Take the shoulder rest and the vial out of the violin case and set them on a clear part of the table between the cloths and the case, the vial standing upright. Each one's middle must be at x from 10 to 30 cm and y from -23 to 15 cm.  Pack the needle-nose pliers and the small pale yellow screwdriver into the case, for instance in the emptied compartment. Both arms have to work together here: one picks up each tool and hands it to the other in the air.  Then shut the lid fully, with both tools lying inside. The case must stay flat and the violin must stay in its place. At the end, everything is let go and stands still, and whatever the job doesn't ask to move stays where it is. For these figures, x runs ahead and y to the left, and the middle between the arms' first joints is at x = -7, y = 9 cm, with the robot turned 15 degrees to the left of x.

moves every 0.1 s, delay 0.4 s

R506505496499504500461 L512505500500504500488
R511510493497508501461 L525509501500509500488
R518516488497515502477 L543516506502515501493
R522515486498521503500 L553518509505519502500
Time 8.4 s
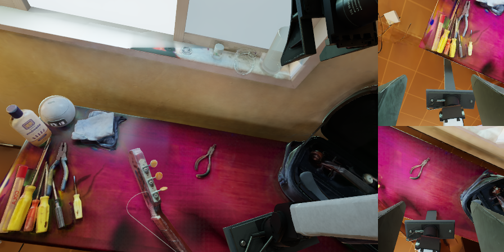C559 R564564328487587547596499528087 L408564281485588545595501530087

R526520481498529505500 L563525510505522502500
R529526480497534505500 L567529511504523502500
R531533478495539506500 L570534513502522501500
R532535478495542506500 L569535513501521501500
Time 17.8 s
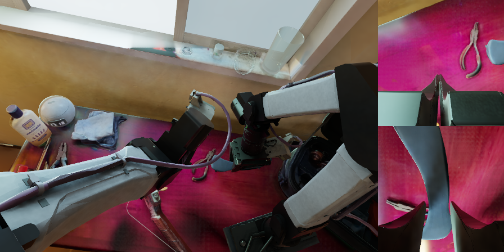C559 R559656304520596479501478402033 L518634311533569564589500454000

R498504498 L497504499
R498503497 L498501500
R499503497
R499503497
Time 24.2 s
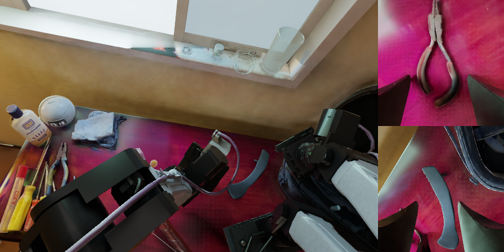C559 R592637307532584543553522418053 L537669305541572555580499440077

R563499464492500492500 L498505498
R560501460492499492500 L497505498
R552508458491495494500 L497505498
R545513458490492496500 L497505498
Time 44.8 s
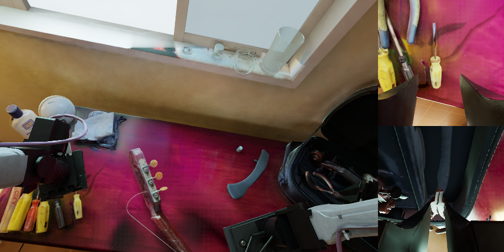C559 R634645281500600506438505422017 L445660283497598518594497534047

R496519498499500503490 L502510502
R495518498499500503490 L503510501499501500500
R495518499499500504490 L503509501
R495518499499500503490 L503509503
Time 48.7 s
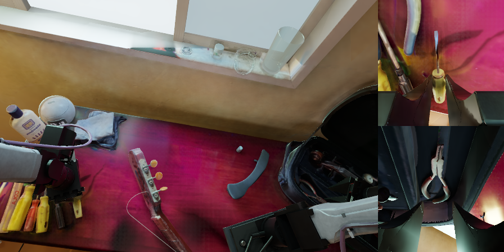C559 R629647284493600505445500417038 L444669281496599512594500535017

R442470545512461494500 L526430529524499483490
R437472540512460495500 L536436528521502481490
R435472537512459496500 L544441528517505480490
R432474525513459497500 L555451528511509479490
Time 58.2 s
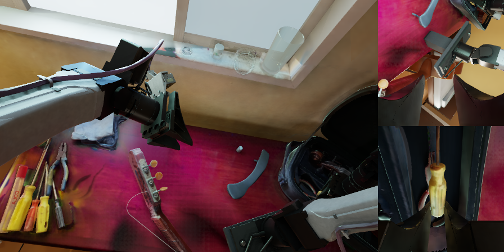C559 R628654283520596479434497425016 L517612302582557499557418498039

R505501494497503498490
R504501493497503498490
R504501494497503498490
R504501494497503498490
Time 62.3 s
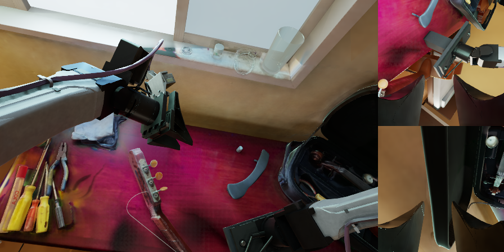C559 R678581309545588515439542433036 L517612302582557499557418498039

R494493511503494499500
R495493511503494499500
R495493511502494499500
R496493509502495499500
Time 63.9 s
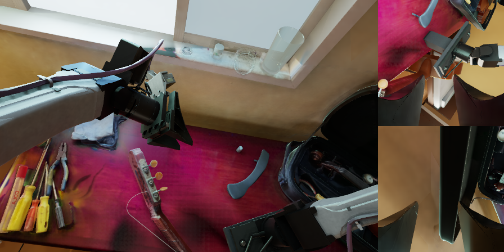C559 R678580314542588522444544429053 L517612302582557499557418498039

R495529496
R494529494500501500500
R494516490501502498500
R493504486502502496500
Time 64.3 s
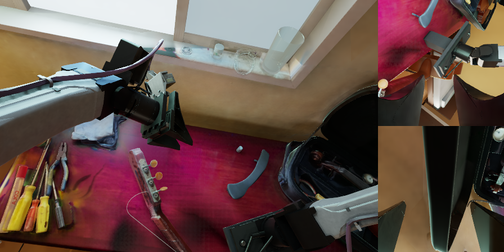C559 R677589314539590521443541429087 L517612302582557499557418498039

R489495477504503495500
R485492470505503494500
R476495459505503495500
R471497452504503495500
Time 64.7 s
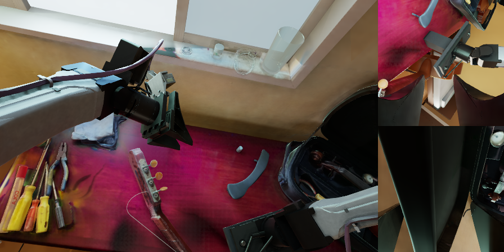C559 R677601314538590520443541429087 L517612302582557499557418498039

R467503449503503496500
R466508450503503496500
R466517454503502497500
R466524457504501497500
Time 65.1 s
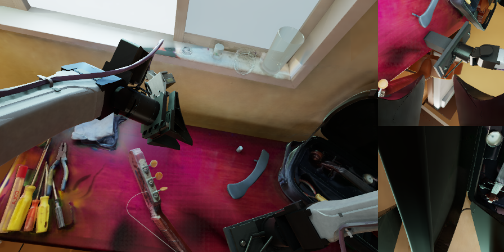C559 R672601307544586526445548432087 L517612302582557499557418498039

R467532460504500498500
R466537463504499499500
R467541469504498499500
R469541474505498498500
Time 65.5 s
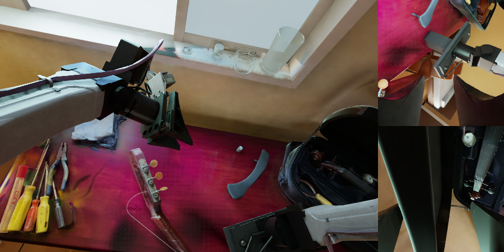C559 R662603293549582529446554436087 L517612302582557499557418498039

R471543479506497498500
R472544483506497499500
R476539491507496498500
R477538495507495499500
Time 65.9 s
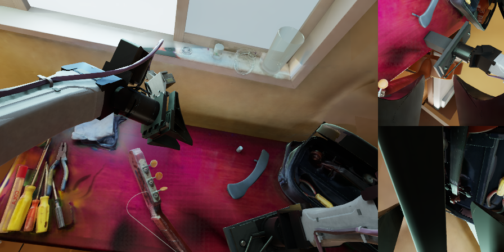C559 R653615280551580530445558439087 L517612302582557499557418498039

R480536498506496500500
R483533499505497500500
R487525497504499499500
R489519494504500499500
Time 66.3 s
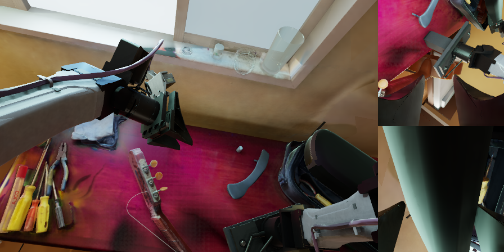C559 R647630274553578533448561441088 L517612302582557499557418498039

R488510490503500498500
R486503486503500498500
R492490483501498494500
R499478482500496491500
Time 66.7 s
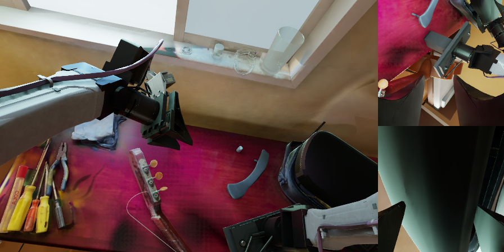C559 R644640271554576535449563441088 L517612302582557499557418498039

R497463487497495493500
R495452491495495496500
R494456494494496498500
R495466493494498500500
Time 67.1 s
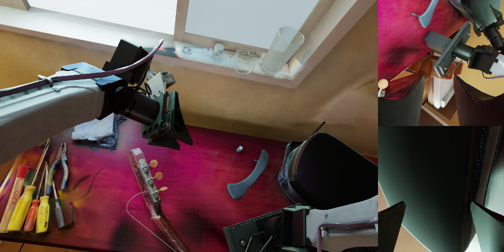C559 R641641266555576535448564443088 L517612302582557499557418498039

R496483493496500501500
R499493494496501499500
R502496494497502498500
R501497495498502498500
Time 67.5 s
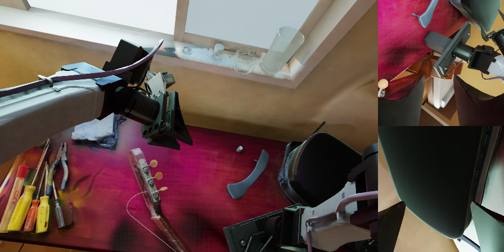C559 R637629265551578537450562439088 L517612302582557499557418498039

R501496495498502498500
R501496496498502498500
R501497497
R500499497
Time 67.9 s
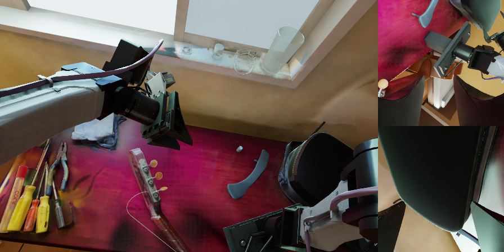C559 R636627264549580536449559438088 L517612302582557499557418498039

hold
hold
hold
hold
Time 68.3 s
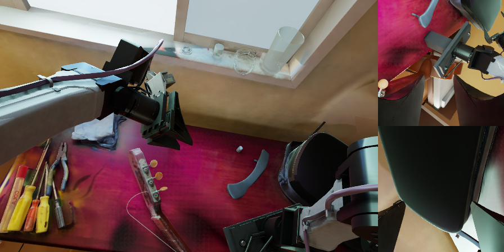C559 R636626264551579534450559437088 L517612302582557499557418498039

hold
hold
hold
hold
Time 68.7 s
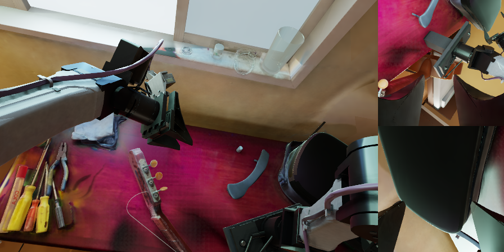C559 R637626263551579533450559437088 L517612302582557499557418498039

hold
hold
hold
hold
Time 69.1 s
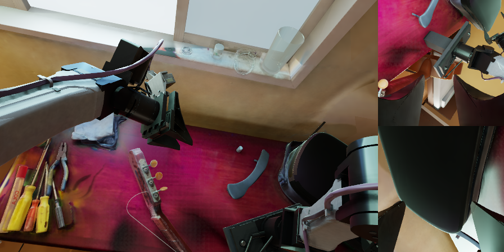C559 R637626263551579533450559437088 L517612302582557499557418498039

hold
hold
hold
hold
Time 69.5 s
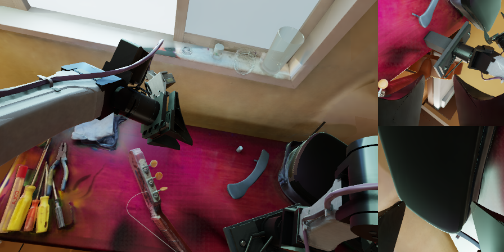C559 R637626263551579533450559437088 L517612302582557499557418498039

done
